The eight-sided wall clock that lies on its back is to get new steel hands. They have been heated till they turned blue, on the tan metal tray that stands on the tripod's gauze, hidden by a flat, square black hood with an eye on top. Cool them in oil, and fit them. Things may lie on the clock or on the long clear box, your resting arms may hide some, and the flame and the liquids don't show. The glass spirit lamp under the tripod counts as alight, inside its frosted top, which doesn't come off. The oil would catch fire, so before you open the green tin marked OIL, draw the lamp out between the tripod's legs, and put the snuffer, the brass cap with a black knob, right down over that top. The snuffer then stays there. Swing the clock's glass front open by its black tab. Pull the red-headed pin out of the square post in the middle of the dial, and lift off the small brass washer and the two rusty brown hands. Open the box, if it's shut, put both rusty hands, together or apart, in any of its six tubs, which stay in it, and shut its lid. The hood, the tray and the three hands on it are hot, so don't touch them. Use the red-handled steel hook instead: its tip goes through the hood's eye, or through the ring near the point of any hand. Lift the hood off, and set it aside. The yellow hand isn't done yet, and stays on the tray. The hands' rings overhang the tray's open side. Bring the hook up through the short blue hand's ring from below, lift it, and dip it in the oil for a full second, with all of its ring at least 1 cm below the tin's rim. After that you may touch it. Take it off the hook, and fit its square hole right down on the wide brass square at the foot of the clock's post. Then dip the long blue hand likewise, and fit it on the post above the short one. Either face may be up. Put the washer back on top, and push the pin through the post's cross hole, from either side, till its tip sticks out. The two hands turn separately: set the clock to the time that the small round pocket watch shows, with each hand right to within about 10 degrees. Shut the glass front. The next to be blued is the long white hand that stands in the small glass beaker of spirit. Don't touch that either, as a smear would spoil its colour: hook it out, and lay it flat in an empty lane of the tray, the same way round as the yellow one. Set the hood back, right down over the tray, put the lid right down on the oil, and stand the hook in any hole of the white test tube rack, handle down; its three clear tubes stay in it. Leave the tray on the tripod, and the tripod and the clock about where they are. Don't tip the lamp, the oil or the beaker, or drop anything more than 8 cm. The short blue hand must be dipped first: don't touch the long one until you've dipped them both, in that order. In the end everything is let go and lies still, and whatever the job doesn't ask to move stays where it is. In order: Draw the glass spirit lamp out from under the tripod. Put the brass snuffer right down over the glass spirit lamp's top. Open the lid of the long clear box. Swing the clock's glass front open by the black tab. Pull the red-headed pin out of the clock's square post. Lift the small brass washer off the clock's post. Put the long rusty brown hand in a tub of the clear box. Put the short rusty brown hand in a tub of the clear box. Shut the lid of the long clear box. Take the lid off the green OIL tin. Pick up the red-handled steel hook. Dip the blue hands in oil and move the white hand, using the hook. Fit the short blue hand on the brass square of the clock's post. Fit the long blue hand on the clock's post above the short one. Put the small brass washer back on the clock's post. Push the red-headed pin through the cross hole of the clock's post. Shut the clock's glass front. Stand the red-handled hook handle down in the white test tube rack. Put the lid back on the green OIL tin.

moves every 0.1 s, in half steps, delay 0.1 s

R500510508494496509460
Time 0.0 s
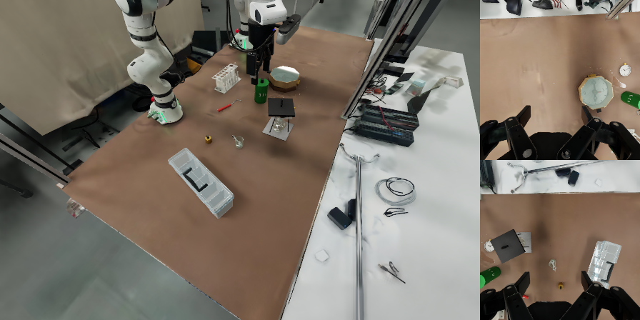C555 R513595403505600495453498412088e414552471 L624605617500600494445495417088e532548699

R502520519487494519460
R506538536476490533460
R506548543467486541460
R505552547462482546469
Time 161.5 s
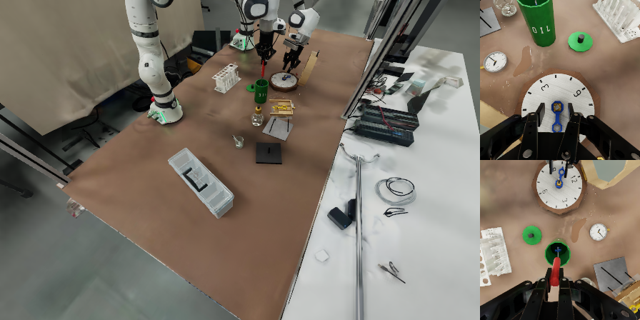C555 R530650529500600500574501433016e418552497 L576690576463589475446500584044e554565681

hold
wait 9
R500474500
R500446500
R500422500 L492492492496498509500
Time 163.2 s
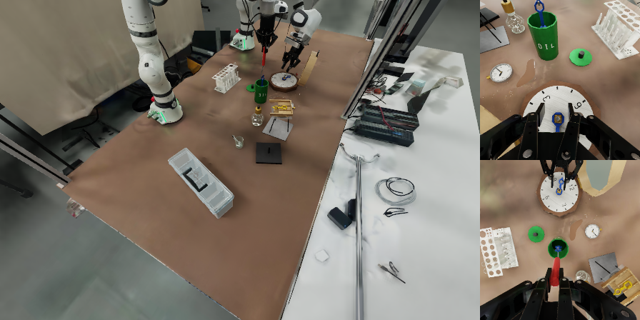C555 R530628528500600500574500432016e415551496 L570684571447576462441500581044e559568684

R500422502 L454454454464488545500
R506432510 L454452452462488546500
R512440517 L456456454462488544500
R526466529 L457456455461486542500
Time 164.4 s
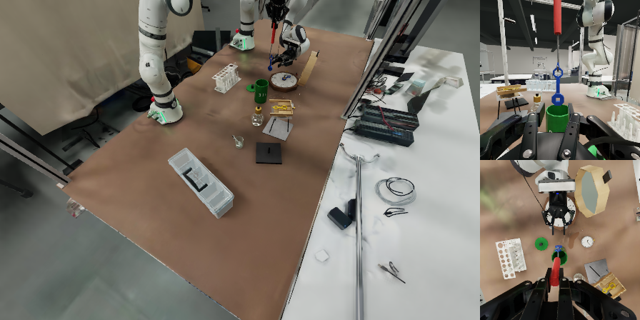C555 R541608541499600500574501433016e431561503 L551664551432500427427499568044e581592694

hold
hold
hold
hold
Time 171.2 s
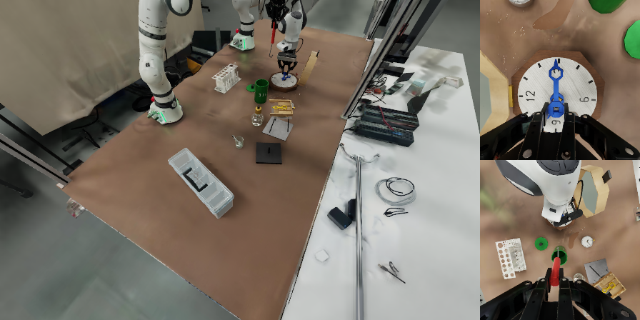C555 R541608541499600500574501433016e431561503 L575696576500600501406500533030e538565668

L500520500
L501526502
L501522502
L501516502
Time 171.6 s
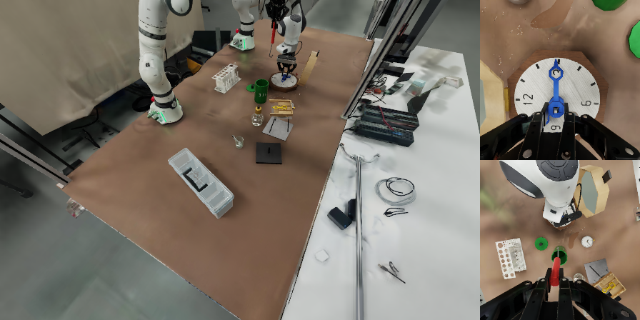C555 R541608541499600500574501433016e431561503 L575700575500600501406499534030e539566667

L501506502
L501504502
hold
hold
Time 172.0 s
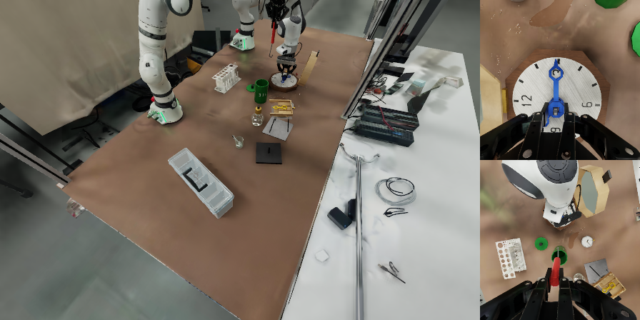C555 R541608541499600500574501433016e431561503 L575701575500600501406500534030e539567667

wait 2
L501502502500492500490
L500502502500484500490
L500500502502480500490
L500500502502480500490
L500500502501480502490
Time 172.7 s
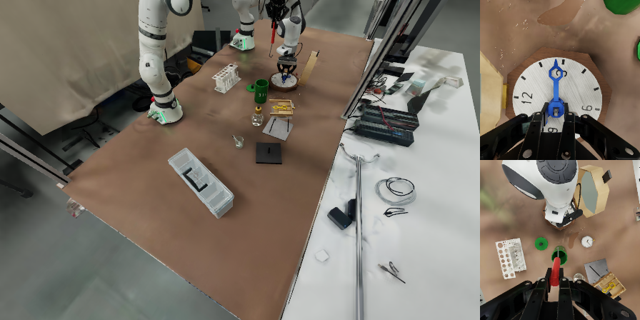C555 R541608541499600500574501433016e431561503 L575701575500600501402500520030e539567666

L500500502500480502490
L500500502500480500490
L500500502500480500490
L499500504500480500490
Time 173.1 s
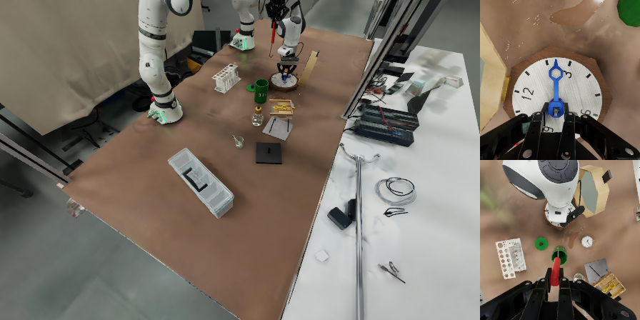C555 R541608541499600500574501433016e431561503 L575701575500600501400500505030e538567666

L499498504500480500490
L499498504502482500490
L499498504502482500490
L499498504501484502490
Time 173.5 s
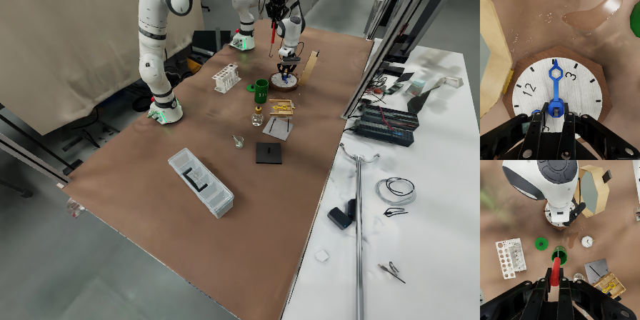C555 R541608541499600500574501433016e431561503 L575701575500600501400500491030e537567665

L500498502500486500490
L500498502500492500490
hold
L500502502
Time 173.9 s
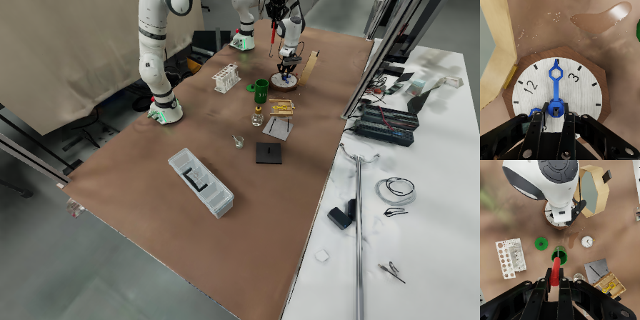C555 R541608541499600500574501433016e431561503 L575701575500600501401500484030e537567665

L500504502
L500504502
hold
L500502502500500502514
L500502502500500502514
L500502502500500500514
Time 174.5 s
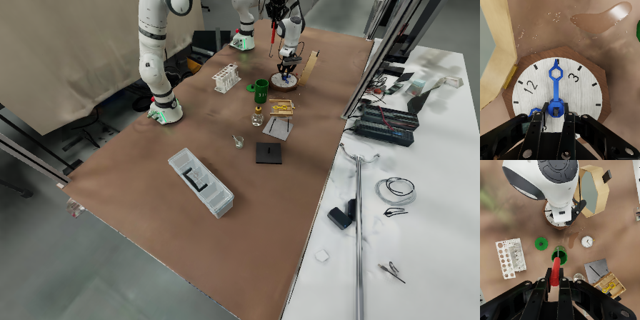C555 R541608541499600500574501433016e431561503 L576701576499600501401500484035e537567665

L499500498500500500508
L496496491
L496496493
L498496493
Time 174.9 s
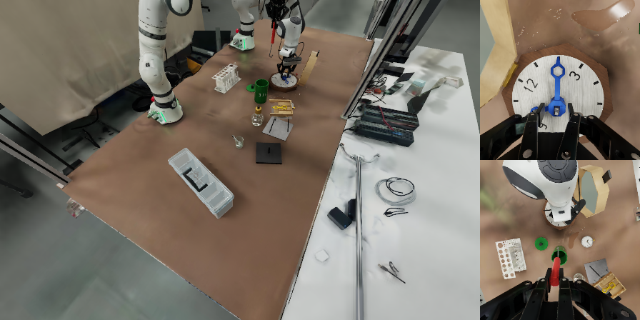C555 R541608541499600500574501433016e431561503 L576702576500600501401500484044e537567665

L498498493
L498498493
L498498493
L498496493
L498496493
L497498495
L497500497
L497500497
L497498497
L497498495
L497498495
L499498498
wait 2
R486504474499504498490 L499474498
R471508450499508498490 L498448500
R452514418500514498490 L509432531500490502500
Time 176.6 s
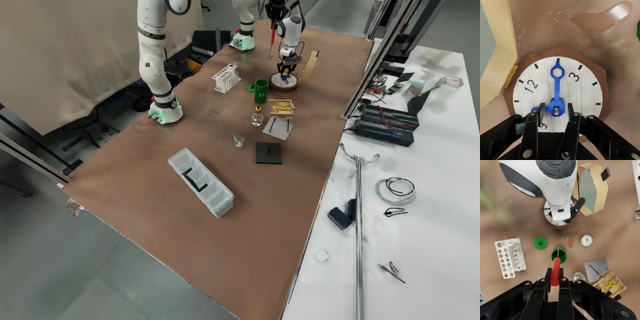C555 R539608535500600499572499430016e426558500 L576697576500600501401500484044e536565668

R445516406502518500490 L517438564500478502500
R444522400500518500490 L528482595500470500500
R445520404500516498490 L525510599499468498500
R444520408500516498490 L524528596498468500500
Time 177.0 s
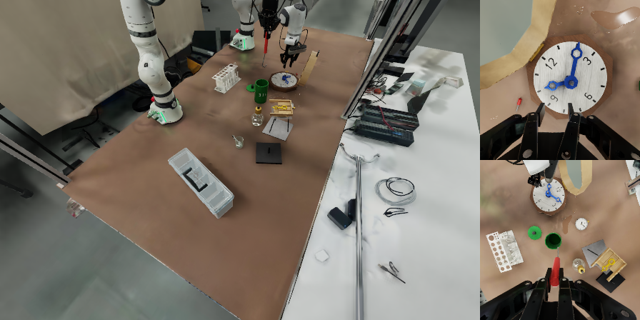C555 R527611515500600500562500421016e410549493 L581691593499600502407500464044e534557677

R443518404500518498490 L528522597496468499500
R445518402500518500490 L529520591498470500500
R447518405500516500490 L523526582499472498500
R447518405500516500490 L512536544498484500500
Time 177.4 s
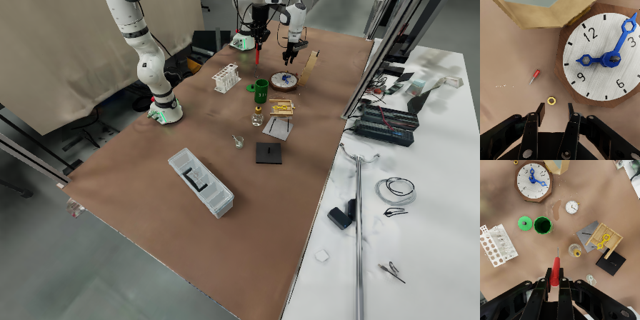C555 R515615494499600500550500414016e395545489 L587697612499600501418500443044e534554683

R445518402499516498490 L504538515498494500500
R444518402499516498490 L499524498
R445518402498516500490 L499508496
R447518403498516500490 L501494496
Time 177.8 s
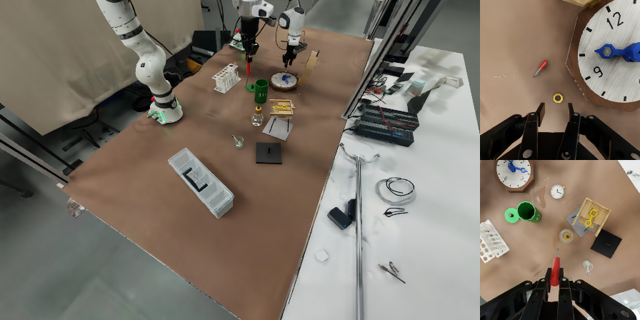C555 R503619473500600500539500408016e384545486 L588702615499600500419500441044e536555682

R448516401498516500490 L499494498
R444516400499516498490
R444516400500516500490
R447516403498516500490
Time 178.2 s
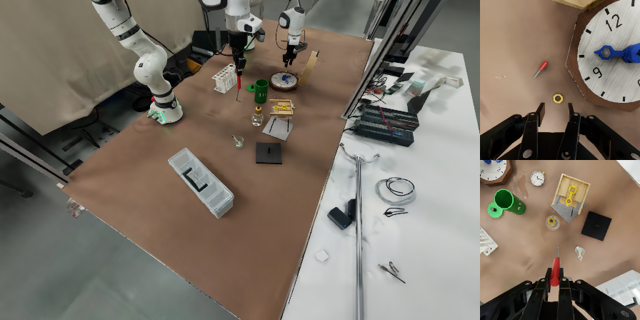C555 R491622452501600501526500403016e377545485 L588701615499600500419500441044e536555682

R450516401498516500490
R449514405498516500490
R448514407500516500490
R464510429498512500490
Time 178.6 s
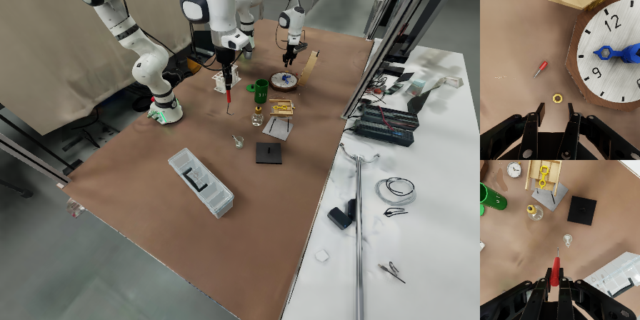C555 R480625431501600501513501401016e373545485 L588701614499600500419500441044e536555683

R475508451498508500490
R493504480
R498500491
hold
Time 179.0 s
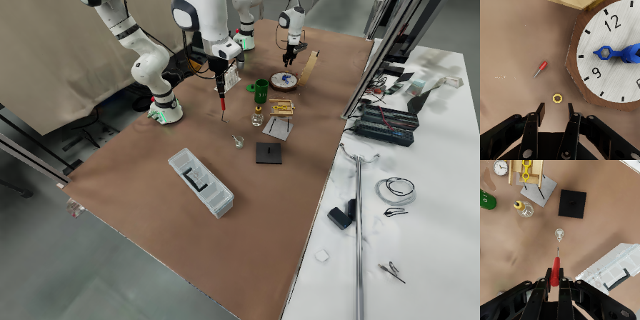C555 R476627425501600500510500400016e372546485 L588701614499600500419500441044e536555682

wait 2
L500522500
L502544499
L503556497
L503550495
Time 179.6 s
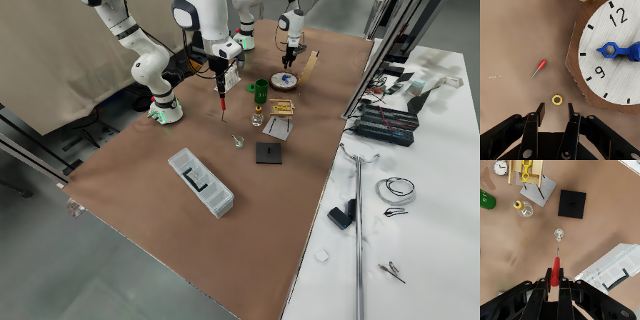C555 R477626425501600500510500400016e372546485 L587708615499600501419500441044e538557680

L503528497
L502520499
L502510499
L502506499
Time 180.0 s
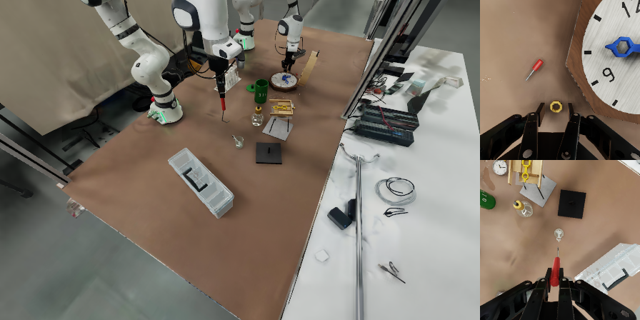C555 R477626425501600500510500400016e372546485 L587713614499600501419500441044e540560676

hold
hold
L502502500500500500460
L502502500500500500460
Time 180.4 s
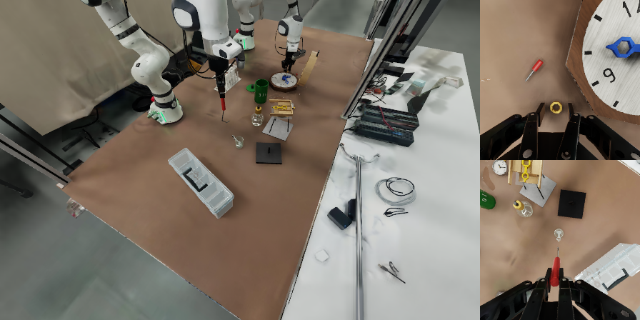C555 R477626425501600500510500400016e372546485 L588713614499600501419500441042e540560676

L500500498500500500460
L500500498500500500469
L500502500500500500479
L500502500500500500479
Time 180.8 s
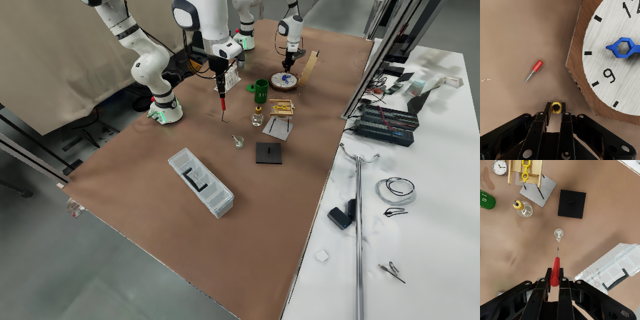C555 R477626425501600500510500400016e372546485 L588713614499600500419500441021e540560677

L500502500500500500479
L500476500
L500450498
L490424473500506500490
L481420450500510500490
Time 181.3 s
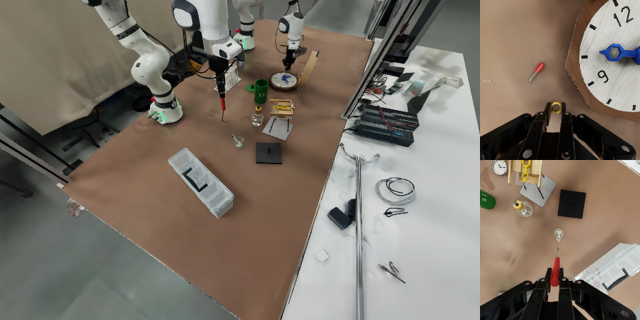C555 R477626425501600500510500400016e372546485 L588704612500600500418499442021e538558678

L472444421502512500490
L470464410502512500490
L472476403502514499490
L474476403500514498490
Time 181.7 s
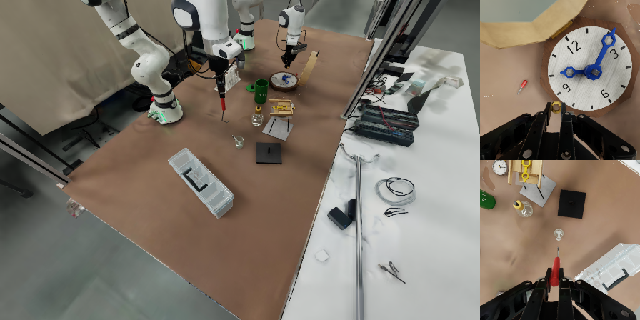C555 R477626425501600500510500400016e372546485 L581694593499600500413499451021e534557677

L477472410502512500490
L477474416502512500490
L487496445502510499490
L492518467
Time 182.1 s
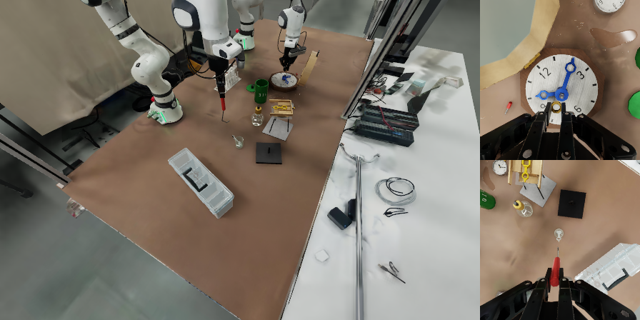C555 R477626425501600500510500400016e372546485 L575689576499600500409500460021e534561671

L499518494
L505504495
L502494500
hold
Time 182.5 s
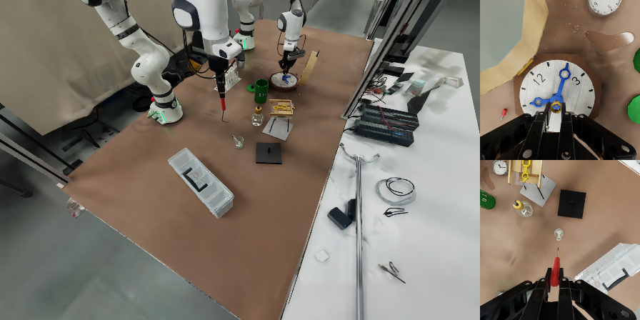C555 R477626425501600500510500400016e372546485 L575692575499600500409500460021e535563668

hold
hold
L501504504
L502508507
L503508505
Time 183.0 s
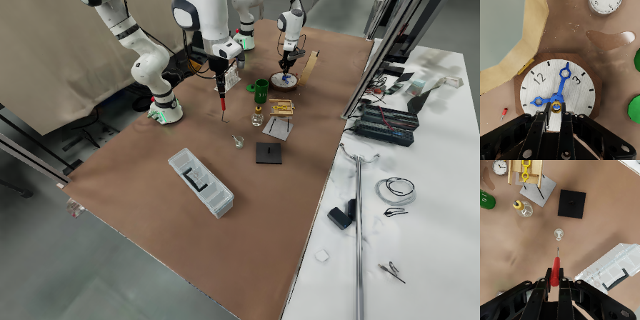C555 R477626425501600500510500400016e372546485 L575693576500600501409500459021e535563668

L502504500
L500510498
L500518498
L502522499
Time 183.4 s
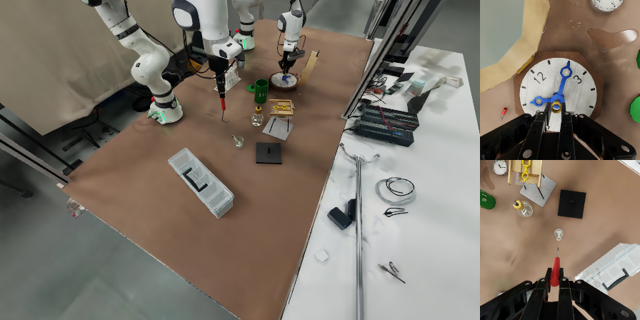C555 R477626425501600500510500400016e372546485 L575695576500600501409500459021e535564668

L502520499
L502514500
L502512500
L502506500
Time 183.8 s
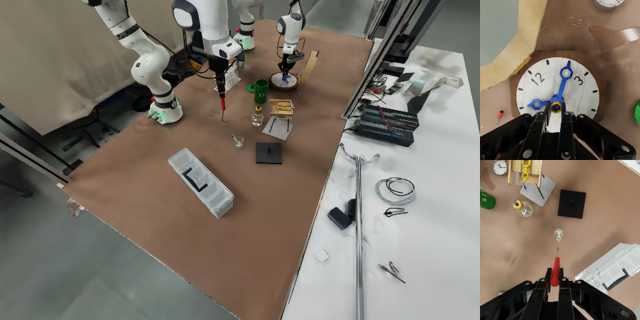C555 R477626425501600500510500400016e372546485 L575698576500600501409500460021e536565667

hold
L502502500500500500515
L502502500500500500515
L502500499500500500515
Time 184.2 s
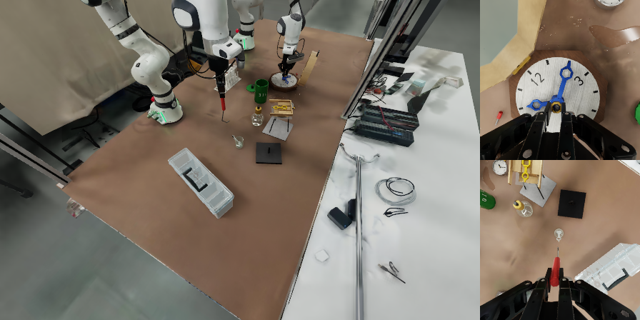C555 R477626425501600500510500400016e372546485 L575698576500600501409500459027e536565667

L500500498500500500508
hold
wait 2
L502474500
L502446500500498500500
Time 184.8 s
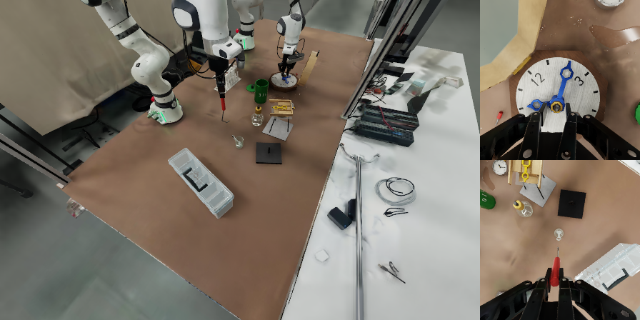C555 R477626425501600500510500400016e372546485 L576697576500600500409500459036e535564668

L506416508500482500492
L511412515500466502492
L520422521500452500493
L521430524500444500500
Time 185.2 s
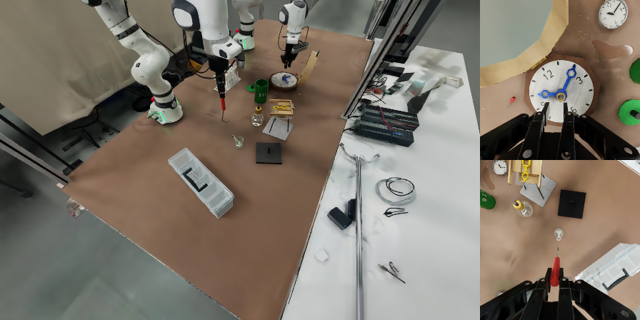C555 R477626425501600500510500400016e372546485 L579679578500600500421500439028e532559674

L521440524502442500500
L519448523501440502500
L523464522500440500500
L522472522500440500500
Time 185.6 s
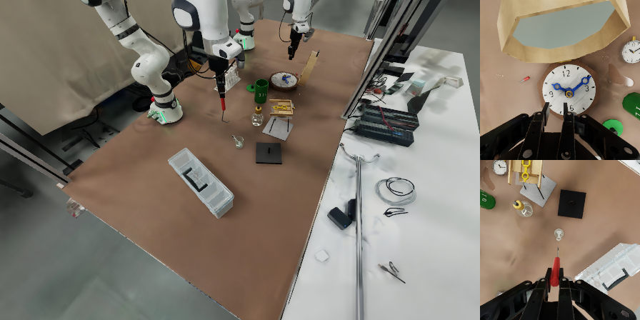C555 R477626425501600500510500400016e372546485 L584668583500600500456500410028e530555679

L519482523500440500500
L521486524500440500500
L523496524500440500500
L521500524500440500500
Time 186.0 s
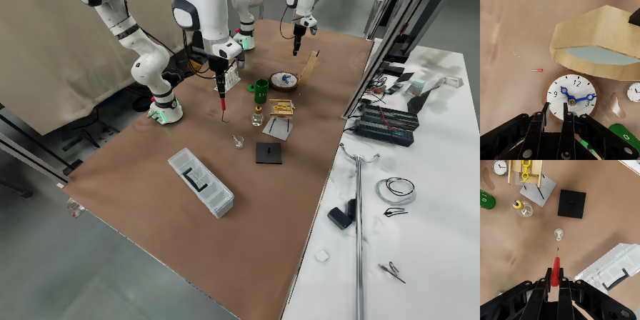C555 R477626425501600500510500400016e372546485 L589665587500600500501500400028e530554682

L522506522500440500500
L522508522500440500500
L522516522500440500500
L522522522498440500500
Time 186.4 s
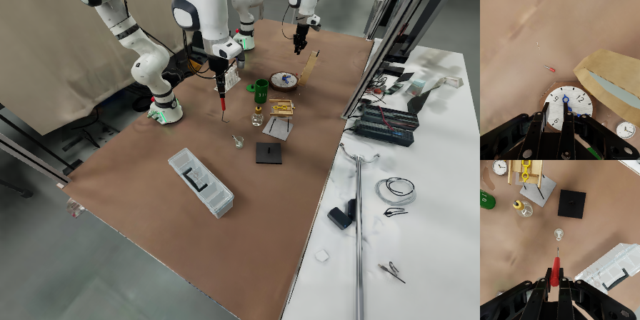C555 R477626425501600500510500400016e372546485 L594667593499600501546501411028e531554682

L522532520498440500500
L524538520500440500500
L524548520500440500500
L522556518500442498500
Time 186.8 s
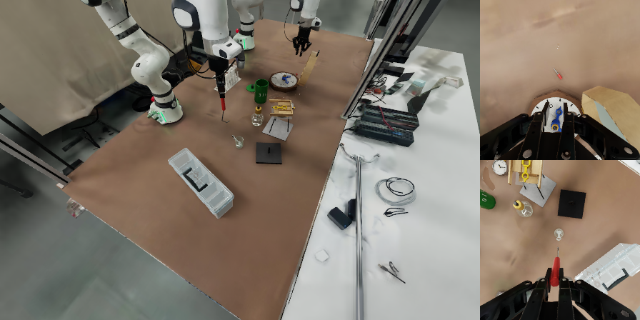C555 R477626425501600500510500400016e372546485 L599675597499600501581501441028e532555680

L522572520499442498500
L524580518498442500500
L521582515498450500500
L518578512500458500500
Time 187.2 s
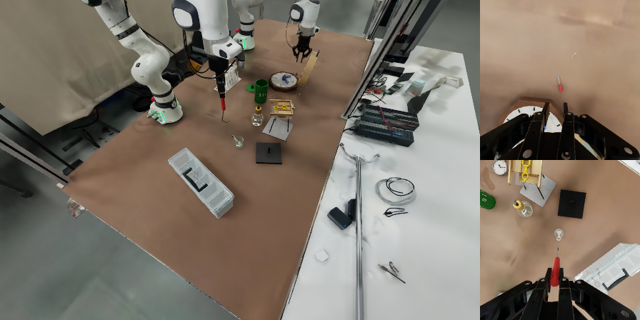C555 R477626425501600500510500400016e372546485 L604691602500600500598500480028e535559675

L509562504500476500500
L506550501500492500500
L503522497
L501506496
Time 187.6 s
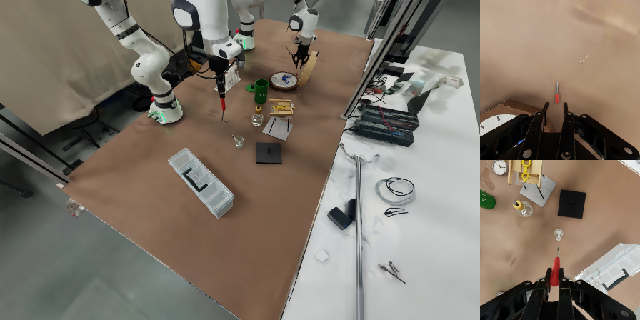C555 R477626425501600500510500400016e372546485 L605702603500600501600500491028e538564670

L500496498
hold
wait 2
L498520501
L498542501498500500500
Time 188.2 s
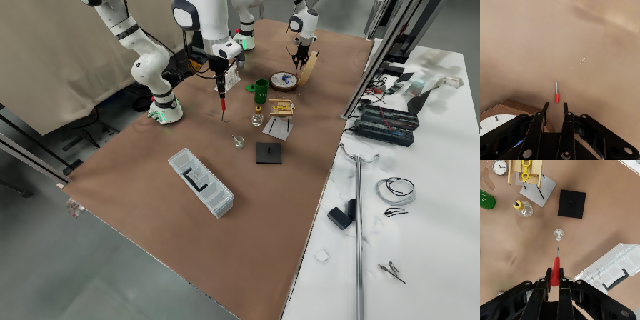C555 R477626425501600500510500400016e372546485 L605702603499600501600501491028e539565669

L500552498
L501548496
L501526496
L503518497
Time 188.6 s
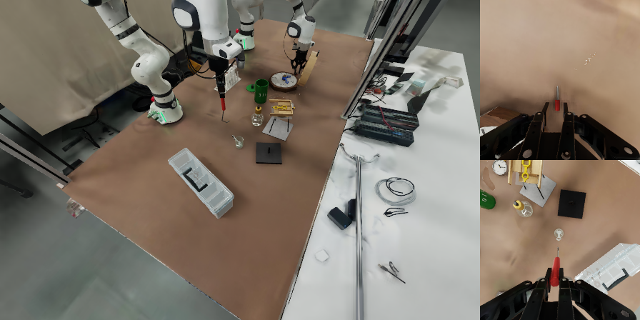C555 R477626425501600500510500400016e372546485 L605711603500600500600500491028e540568666

L502510499
L503504497
L503500497
hold
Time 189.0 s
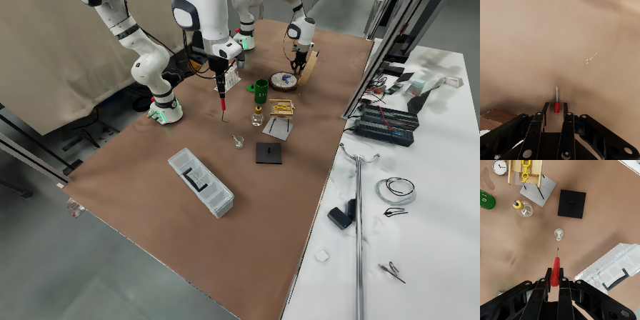C555 R477626425501600500510500400016e372546485 L605712603500600500600500491028e541569665

L500502500500500500472
L500502498500500500472
L500502498500500500475
L500502498500500500485
